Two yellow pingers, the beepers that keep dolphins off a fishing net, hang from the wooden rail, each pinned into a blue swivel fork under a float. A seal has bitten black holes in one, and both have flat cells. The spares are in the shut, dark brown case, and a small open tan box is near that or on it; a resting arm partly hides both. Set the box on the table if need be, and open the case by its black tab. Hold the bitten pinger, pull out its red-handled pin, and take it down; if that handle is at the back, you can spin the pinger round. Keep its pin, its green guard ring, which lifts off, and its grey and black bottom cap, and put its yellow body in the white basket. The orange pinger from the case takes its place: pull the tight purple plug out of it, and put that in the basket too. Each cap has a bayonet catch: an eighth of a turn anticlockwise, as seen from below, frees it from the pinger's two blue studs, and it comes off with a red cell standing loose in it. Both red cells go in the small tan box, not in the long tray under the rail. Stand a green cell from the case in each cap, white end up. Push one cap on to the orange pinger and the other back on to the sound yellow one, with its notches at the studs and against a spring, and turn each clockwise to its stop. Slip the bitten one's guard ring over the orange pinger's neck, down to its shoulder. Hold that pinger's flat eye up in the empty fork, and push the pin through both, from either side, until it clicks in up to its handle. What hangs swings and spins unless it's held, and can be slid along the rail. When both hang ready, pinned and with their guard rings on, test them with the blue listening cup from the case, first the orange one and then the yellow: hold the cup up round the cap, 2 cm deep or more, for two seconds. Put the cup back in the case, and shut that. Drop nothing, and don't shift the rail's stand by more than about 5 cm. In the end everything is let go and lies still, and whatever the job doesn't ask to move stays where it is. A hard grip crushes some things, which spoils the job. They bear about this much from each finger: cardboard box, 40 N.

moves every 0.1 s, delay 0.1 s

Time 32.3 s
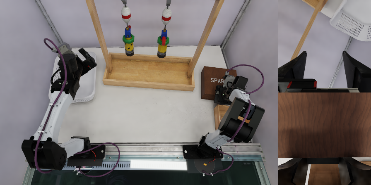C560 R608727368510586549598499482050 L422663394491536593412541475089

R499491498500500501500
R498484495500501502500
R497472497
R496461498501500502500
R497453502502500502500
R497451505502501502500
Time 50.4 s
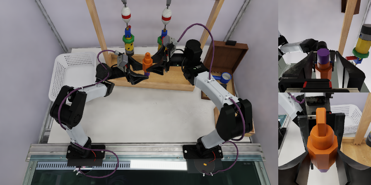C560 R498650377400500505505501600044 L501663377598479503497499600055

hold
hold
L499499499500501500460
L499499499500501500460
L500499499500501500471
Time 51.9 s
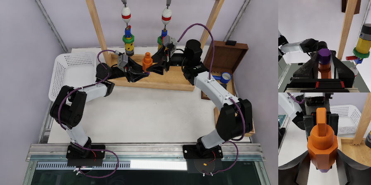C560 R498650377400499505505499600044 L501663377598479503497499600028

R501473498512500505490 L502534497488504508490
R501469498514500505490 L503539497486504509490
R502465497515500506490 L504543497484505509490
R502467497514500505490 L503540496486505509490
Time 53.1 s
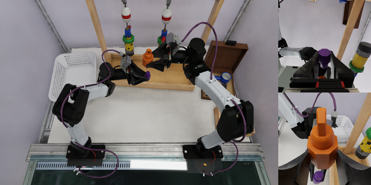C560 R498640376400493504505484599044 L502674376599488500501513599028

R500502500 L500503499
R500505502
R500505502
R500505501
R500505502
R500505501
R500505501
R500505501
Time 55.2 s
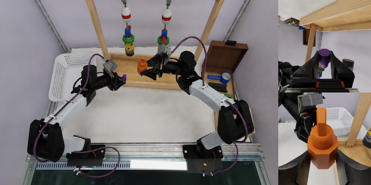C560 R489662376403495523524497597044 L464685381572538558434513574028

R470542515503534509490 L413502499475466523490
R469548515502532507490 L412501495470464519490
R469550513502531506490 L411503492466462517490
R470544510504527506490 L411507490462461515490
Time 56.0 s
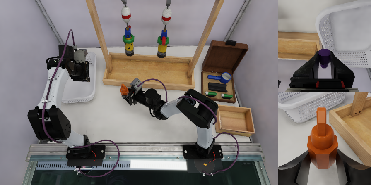C560 R467712374418509557557502582044 L413688386509589544400507505028

R484507514510504510490 L433518512481477508490
R486489512511503512490 L448536516491484506490
R488485509510502511490 L459547522499490504490
R492491505508501508490 L468556522504494503490
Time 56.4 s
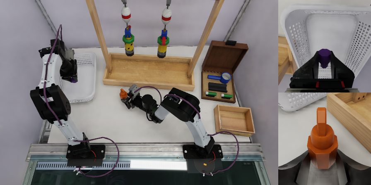C560 R465721376420506559559502580044 L396699390497596527401500487028

R493497503506501506490 L472564522506496503490
R495498502505501504490 L478558517505497502490
R496499501503501502490 L483547513504498502490
R497499501 L488532509504498502490
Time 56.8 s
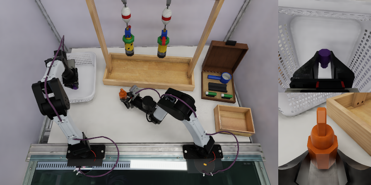C560 R464721377420500559559502580044 L392721391496597524401500484028

R497499501 L491526504502499501490
R497499500 L492516503
R497499500 L492508503
R497499500 L492501503502498501490
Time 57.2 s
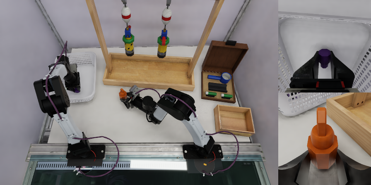C560 R464721377420500560560502580044 L392728392496597524401500485028

R497499501 L492498503503498501490
R498499500 L493498502502498501490
L493498501
L493497501
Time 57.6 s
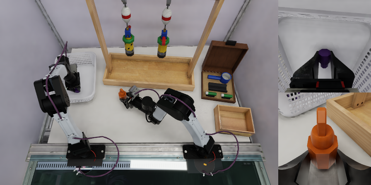C560 R463721377420500560560501580044 L391728392496597525401500484028

L496497501
L498497501
L500497501
L500497501
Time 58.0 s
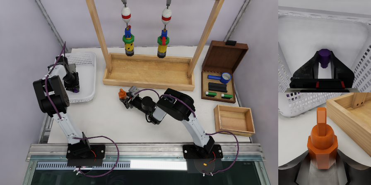C560 R463721377420500560560501580044 L390728392495597525401500483028

L500497501
L500497501
L500497501
L500497501
L500497501
L500498501
L500498501
R500499500501500500531 L500498501501500500518
R500499500501500500531 L500498501501500500518
R500499500501500500527 L500498501501500500516
L500498501
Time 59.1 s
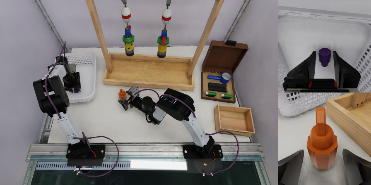C560 R463721377420500560560500580074 L390727392495597526401500483045

hold
hold
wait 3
R511495493499500499500 L504476491496501499500
R522490485 L508452483492501497500
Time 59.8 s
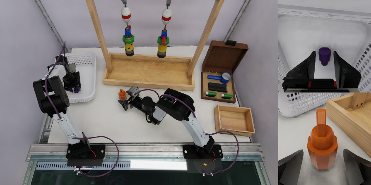C560 R463721377420499560560500580074 L390727392495597526401500483045

R535479480497502497500 L511429491499502495500
R538459480497503498500 L513416501508503494500
R536440490499510499500 L528419504522508488500
R536439497499517498500 L541425505533513483500
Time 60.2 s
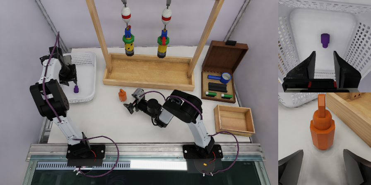C560 R474713370421503562562500579074 L391703394497593535401503484045

R532449510497530495500 L556431497544522479500
R530461519495541492500 L564434493552528478500
R524465527494550490500 L569438488555535481500
R521458533496555490500 L571436487557540484500
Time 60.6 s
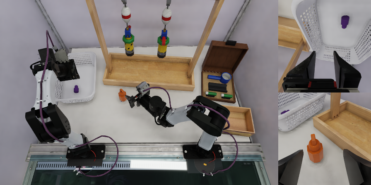C560 R477693373441500581581500559074 L407683387521568570403522508045

R518449533497557491500 L573438485557546489500
R517446530498558492500 L574440480555551493500
R511458536496550492500 L570447478550552497500
R506470541495542491500 L566453475545552500500
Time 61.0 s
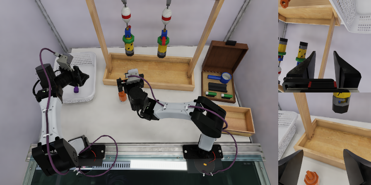C560 R474668383487497599599504514074 L426666379556524579417513554045

R508484553495526491500 L545474484528536501500
R508489562496514493500 L526492492512521500500
R516495567496507494500 L511503498503510500500
R515495566496503495500 L506508500499506499500
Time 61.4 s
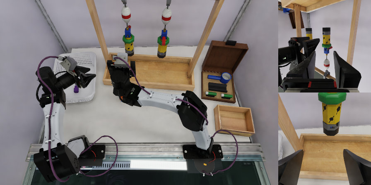C560 R474661400509498600600503491074 L435658376574508567433497574045

R508499556496499495500 L506509500498505499500
R503503548496497495500 L505510500498505499500
R503506542497497496500 L505510500497504499500
R505507540497498497500 L505510500497504499500
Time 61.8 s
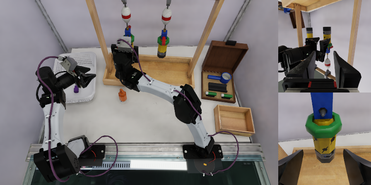C560 R476658416512497599599503488074 L435658376574507566434497575045

R505506528497499497500 L505510501497504499500
R503504516497498497500 L503508501497503499500
R502503506497498497500 L502505500
R501503504497498498500
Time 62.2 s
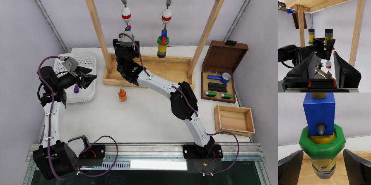C560 R478659422513498599599503488074 L436661376576509564436499577045

R501502504497498498500
R501502503497498498500
R501502502498498498500
R501503502
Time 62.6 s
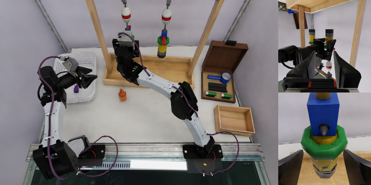C560 R477659422510499599599500490074 L437661376577509564436499577045

R502502502
R503500502
R503499501
R502499501
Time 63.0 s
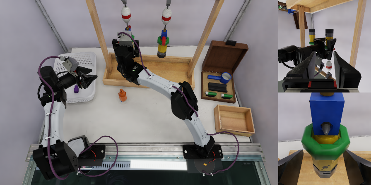C560 R477660423510500600600499490074 L437661376577509564436499577045

hold
hold
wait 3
R501499499500501501460
R501499499500501501460
